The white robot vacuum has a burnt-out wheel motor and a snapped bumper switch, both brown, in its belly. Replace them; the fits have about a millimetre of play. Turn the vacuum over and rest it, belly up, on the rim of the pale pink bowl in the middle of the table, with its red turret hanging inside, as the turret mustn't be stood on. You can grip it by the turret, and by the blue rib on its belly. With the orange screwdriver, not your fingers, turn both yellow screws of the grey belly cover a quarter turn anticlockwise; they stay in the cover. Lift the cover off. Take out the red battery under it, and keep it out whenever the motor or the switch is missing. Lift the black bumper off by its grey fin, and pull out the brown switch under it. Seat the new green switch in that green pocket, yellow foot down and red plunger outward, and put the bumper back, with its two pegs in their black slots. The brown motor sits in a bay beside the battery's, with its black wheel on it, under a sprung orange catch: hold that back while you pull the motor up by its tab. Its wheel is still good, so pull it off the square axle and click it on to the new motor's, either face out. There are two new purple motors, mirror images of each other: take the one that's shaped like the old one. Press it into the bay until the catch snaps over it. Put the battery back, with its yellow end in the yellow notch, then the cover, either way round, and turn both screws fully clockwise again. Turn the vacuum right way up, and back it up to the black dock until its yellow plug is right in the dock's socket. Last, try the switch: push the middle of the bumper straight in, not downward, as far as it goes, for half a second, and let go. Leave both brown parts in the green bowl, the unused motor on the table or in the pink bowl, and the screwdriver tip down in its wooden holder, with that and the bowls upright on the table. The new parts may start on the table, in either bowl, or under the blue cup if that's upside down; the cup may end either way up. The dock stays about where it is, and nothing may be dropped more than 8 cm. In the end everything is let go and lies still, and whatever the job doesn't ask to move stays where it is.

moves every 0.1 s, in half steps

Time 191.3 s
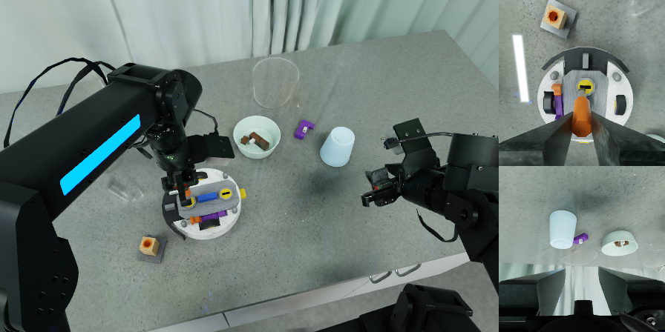C558 R562627328475571566406500465039 L471637324502600497471503596018

L497494503
L497496503
hold
hold
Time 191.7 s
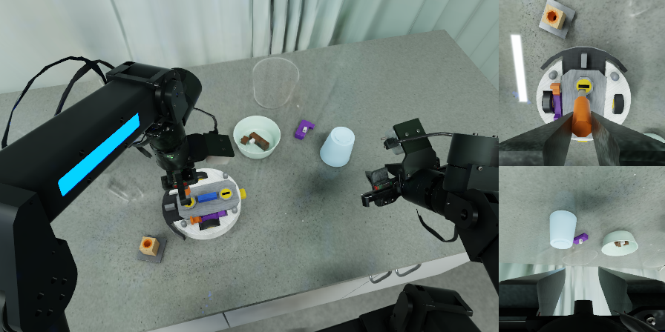C558 R562627328475571566406500465039 L471637325502600498471502596018

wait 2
L498502501500502500490
L495504503502506501490
L497508503502506501490
L499514502
L500516500
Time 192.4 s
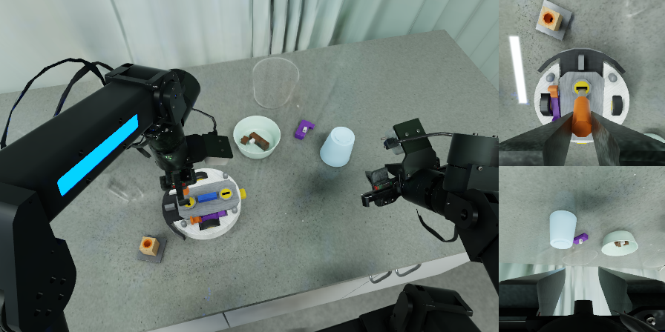C558 R562627328475571566406500465039 L470638325501600499472501596018

L501516498
L501516498
L501516498
L501514498
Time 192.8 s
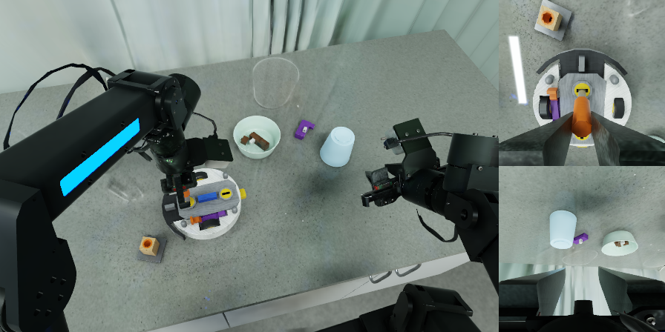C558 R562627328475571566406500465039 L470640325501600499473501596018

L501508498
L500506500
L501506498
L501506498
L501506498
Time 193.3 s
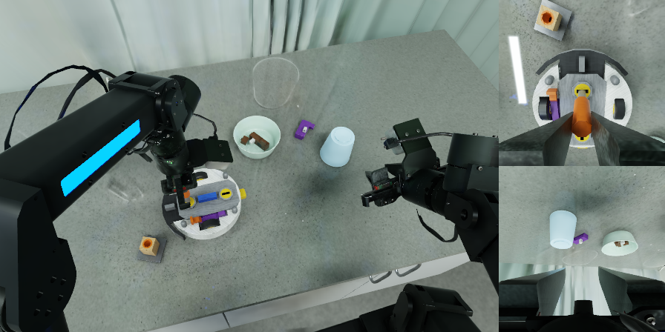C558 R562627328475571566406500465039 L470640325501600499473501596018

hold
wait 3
L502502501499518502490
L502502501499534502490
L500502500498548501490
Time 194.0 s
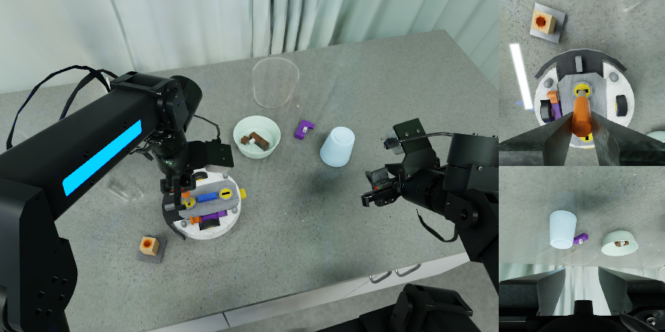C558 R562627328475571566406500465039 L470640325501600499486501599018

L501502498498554499490
L501502498500558500490
L501502498500558500490
L501502498500560500490
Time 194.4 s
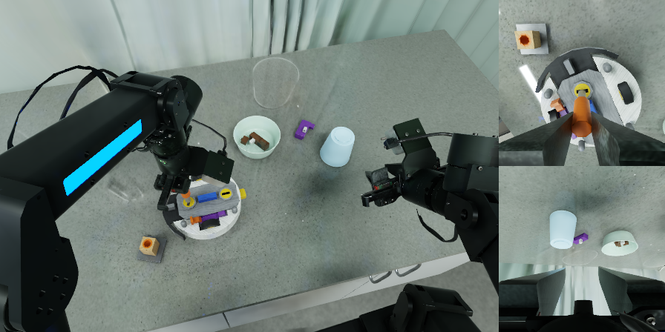C558 R562627328475571566406500465039 L470641325501600499520501598018

L501502498500560500490
L501502498498560499490
L501502498498558499490
L502502499500558500490
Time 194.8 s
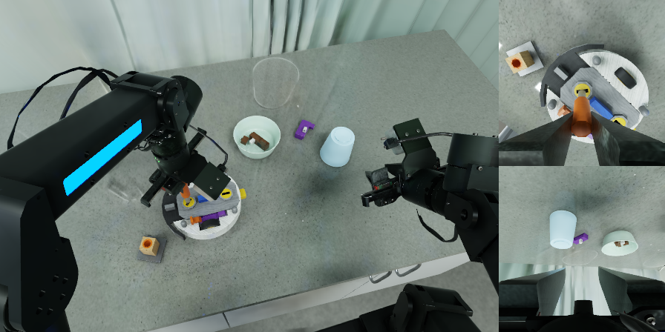C558 R562627328475571566406500465039 L470641325500600499554501584018

L502502501500558500490
L502502499500560500490
L501502498498560499490
L502502499498560499490
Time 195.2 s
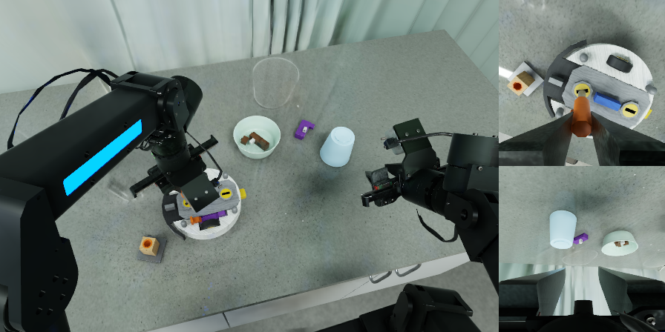C558 R562627328475571566406500465039 L470641325500600499580501560018

L502500499500560500490
L502500499500558500490
L502502499500560500490
L502502499500554500490
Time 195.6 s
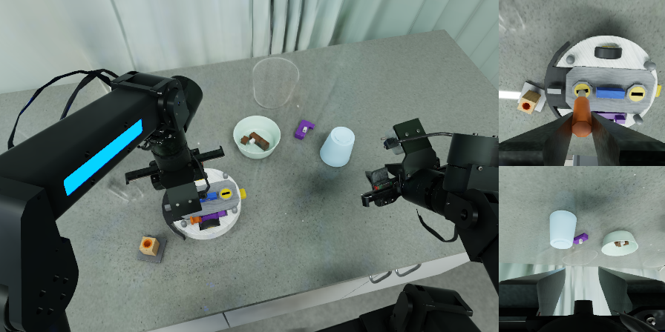C558 R562627328475571566406500465039 L470641325500600499596501528018

L502502499500548500490
L502502499500530500490
L502502499498514499490
L501502496
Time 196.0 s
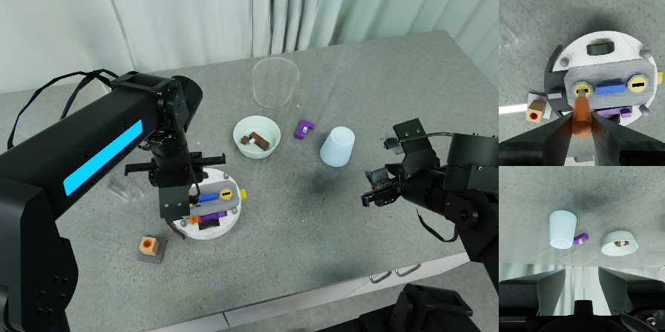C558 R562627328475571566406500465039 L470640325500600499599500512018

hold
hold
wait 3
L501496496498488499490
L502492494498476501490
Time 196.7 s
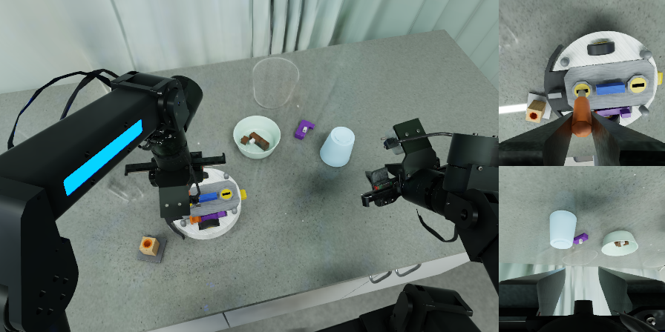C558 R562627328475571566406500465039 L471640325500600499599500515018

L500478494498478501490
L500462494498488501490
L495454495498492499490
L493454494500492500490
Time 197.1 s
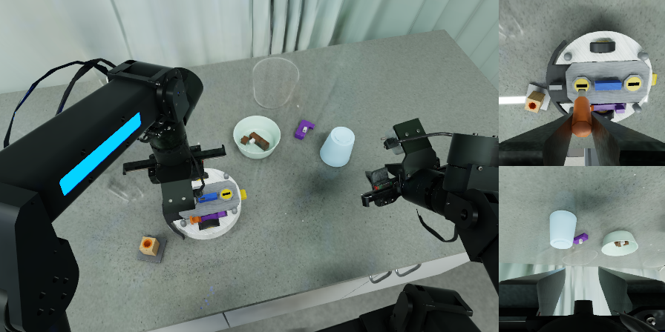C558 R562627328475571566406500465039 L471636325500600498598501522018

L476468481502488501490
L456480470504484501490
L431490448504478501490
L416494436504474501490
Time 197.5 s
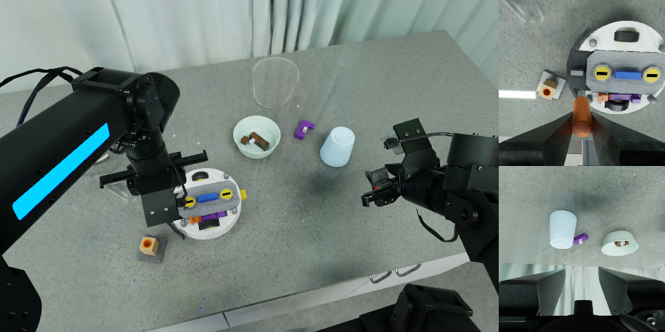C558 R562627328475571566406500465039 L462633316500600498595501531018

L415504438504474501490
L425516447506476500490
L455538469506484500490
L475550487504492501490
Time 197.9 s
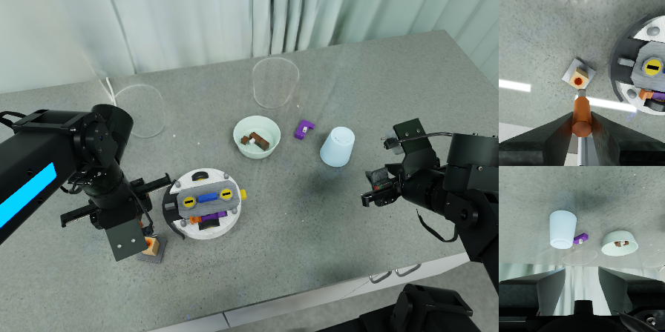C558 R562627328475571566406500465039 L450639306500600498590500543018

L490552497
L494546498502498501490
L495524503
L496504505
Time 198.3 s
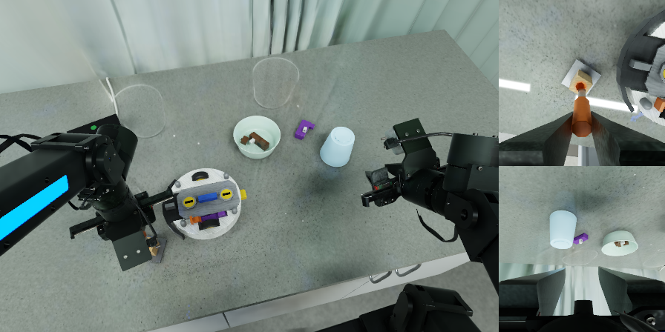C558 R562627328475571566406500465039 L450647305500600498590500543018

L496494505
L498494501
L498494501
L498494501
L498494501
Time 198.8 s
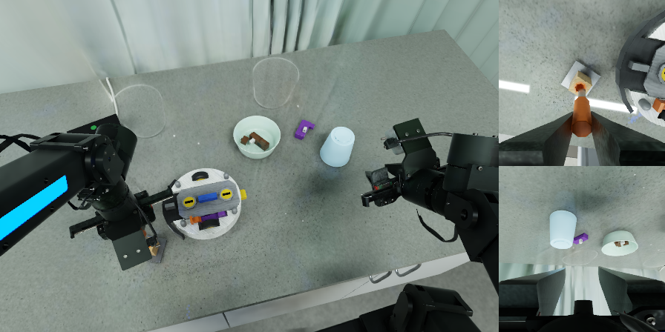C558 R562627328475571566406500465039 L450647306500600499590500543018

L498496501
L498496501
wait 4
L499504498
L497510495498500501490
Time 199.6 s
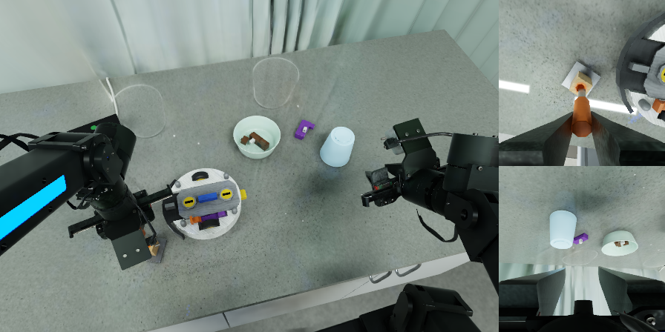C558 R562627328475571566406500465039 L449647306500600499590500544018

L499508498
L499506498
L500510500
L499514502
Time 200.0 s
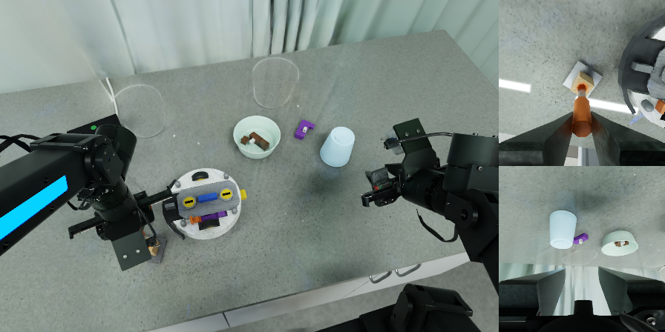C558 R562627328475571566406500465039 L449648305500600498590501544018

L499518502
L499518502
L500522500502500499490
L499526502
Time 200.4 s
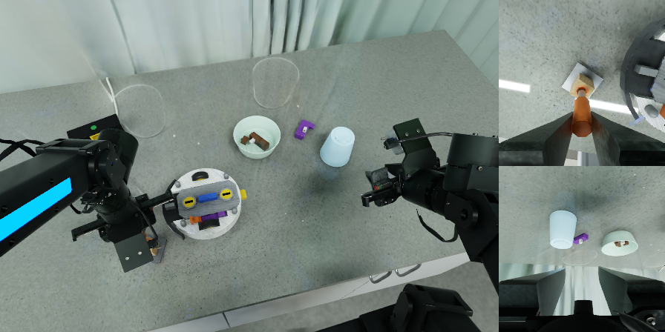C558 R562627328475571566406500465039 L449651305500600499590501544018

L501530502
L503534505
L502536501
L502536499498502499490
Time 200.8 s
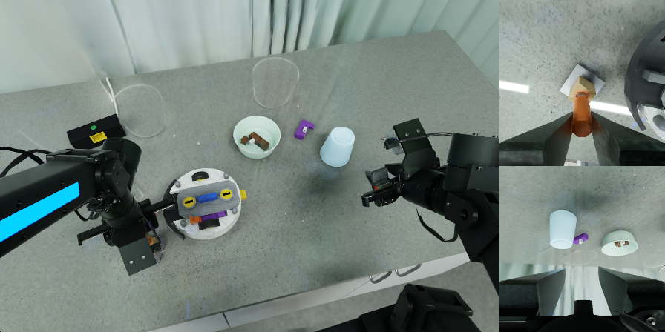C558 R562627328475571566406500465039 L449656306500600499590501544018

L502522499
L502512499
L501504498
L501504498
L501504498
L501504498
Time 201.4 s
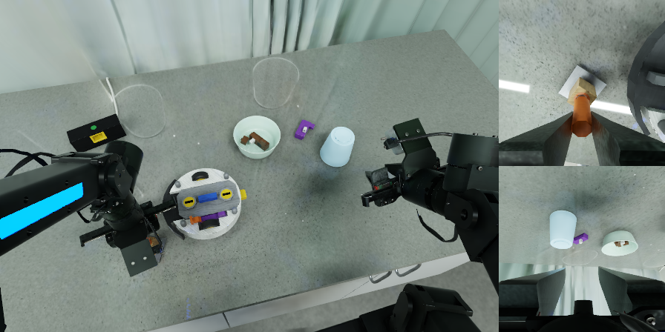C558 R562627328475571566406500465039 L449658305500600498590501544018

L501504498
hold
hold
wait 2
R483504502497492495500 L502500501500500500519
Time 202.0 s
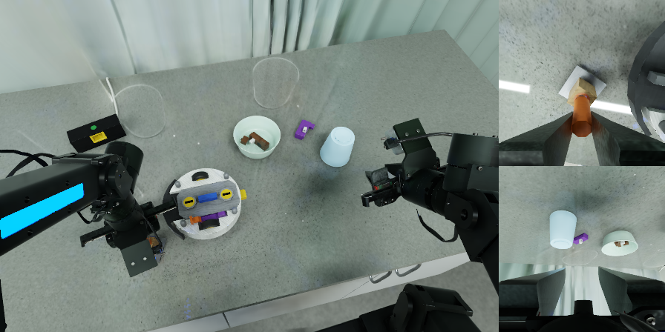C558 R561627328475571566407500464039 L449658305500600498590501544019

R466508501496484491500 L502500501500500500519
R437512502494470484500 L500500500500500500516
R418512505495460480500
R393516504492448477500 L501480496
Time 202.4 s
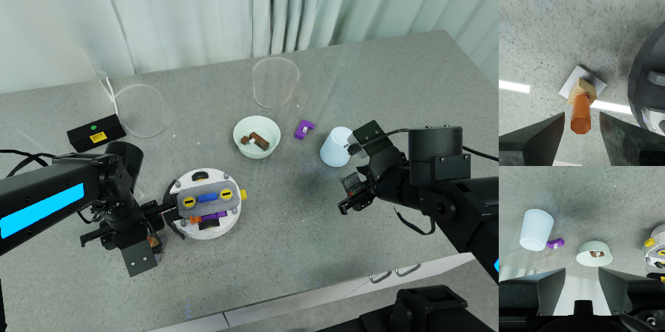C558 R548630327468577555418506443039 L449658305500600498590501544036

R379522504490442475500 L502460494498500499500
R371524502488436474500 L501446498501494498500
R371524500488436474500 L500446500503490497500
R371526496486436474500 L490458497508466494500
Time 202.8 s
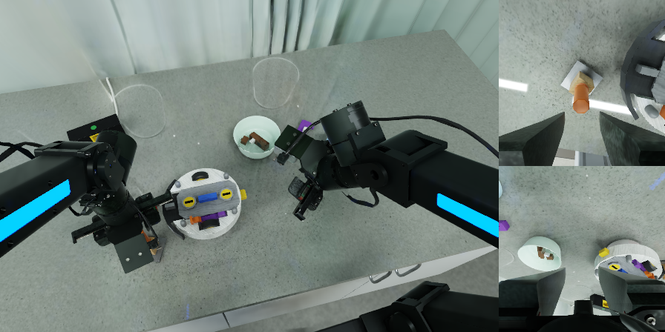C558 R523635327462587532450510414039 L449650305501600500588499548036

R374528493487434472500 L483470495513446491500
R378530492485434471500 L476478489516426488500
R378530492485434471500 L474478491519418484500
R382530491485436471500 L472476490519412482500
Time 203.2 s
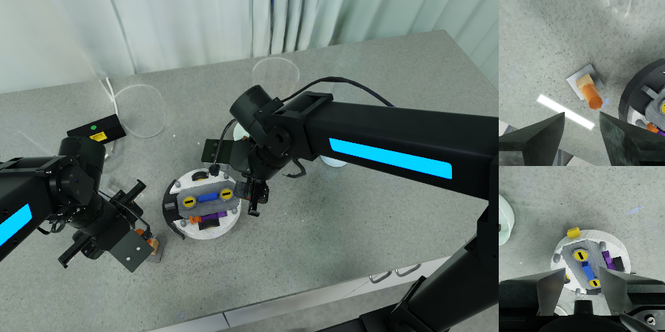C558 R497640327469595509492507401039 L444645302506599511558488580036

R389530490486438474500 L473476493520412481500
R412532495489450478500 L474476491520412479500
R431536496492460483500 L473474493520412479500
R466542497494478490500 L471474492521414475500
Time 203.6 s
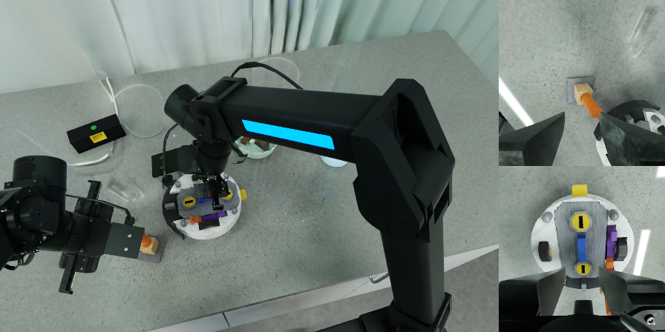C558 R480646328479598497521501402039 L438641298508596525506474596036

R489546495495490495500 L471474492522414473500
R501530498 L471472492522416471500
R503518497 L471472494523416469500
R504508495 L469470494523416467500
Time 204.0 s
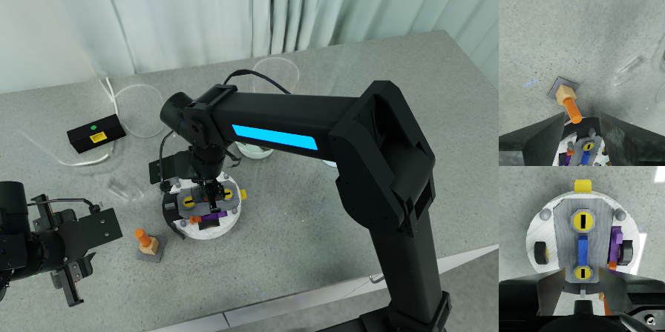C558 R479650328480598496524501403039 L432637295506591540453467582036

R505508495 L469470494526418466500
R505508495 L469468494528420464500
R504508495 L467468493529420462500
R504506495 L466466495529422462500
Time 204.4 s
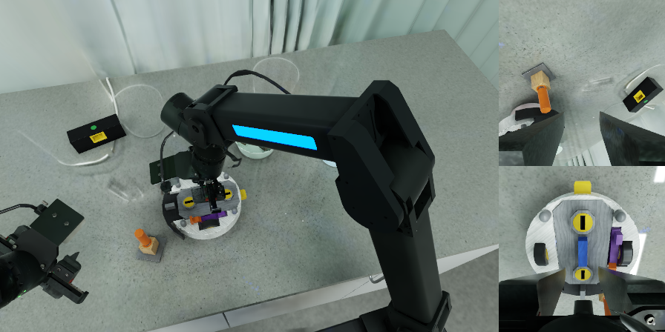C558 R479650328480598496523500403039 L426633291500584555413473542036

R504504495 L464466494531424461500
R501502496 L465466492533426461500
L463466492533430463500
L470470496527444470500
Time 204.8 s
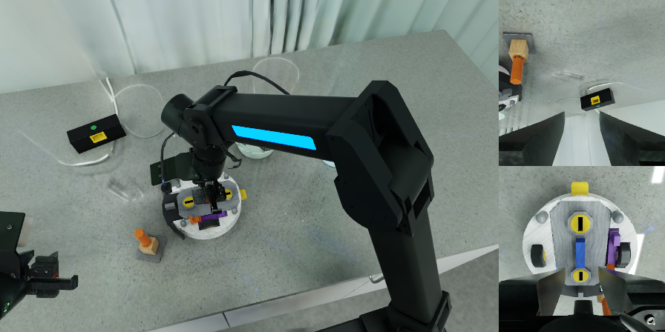C558 R479651327481598495524499403039 L420629288491575566400492496036

L476476498520458479500
L487482503513478489500
L492484506509490498500
L494486509508498502500
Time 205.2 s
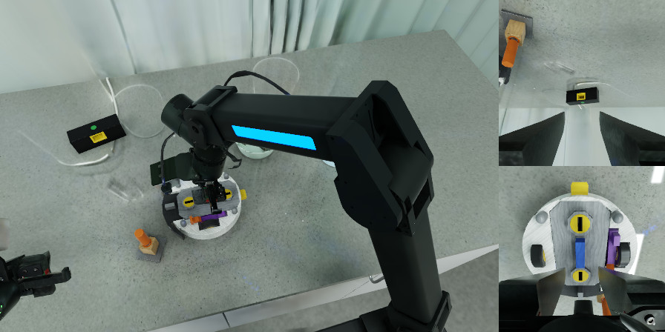C558 R479651327481598495524499403039 L418628287489573568402501482036

L494486509507498504500
L494488509507500504500
L494486509505500504500
L494490507
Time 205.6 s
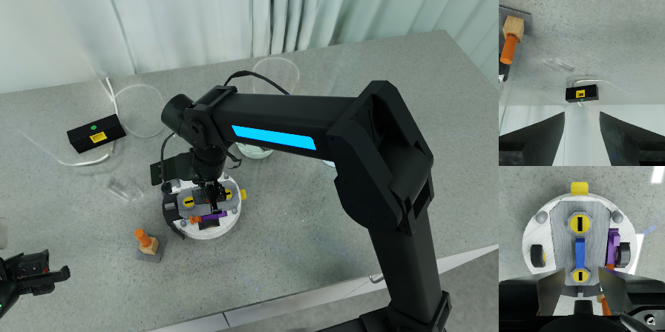C558 R479651327481598494524499403039 L418627287488571569402501482036

L497492503
L497494503
L498496501
hold
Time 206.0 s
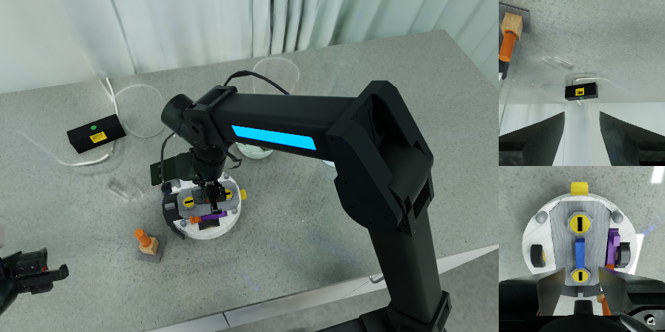C558 R479651327481598494524499403039 L418627288487571570402501481036

hold
hold
R498512501502500501500
R495524503
R499534502
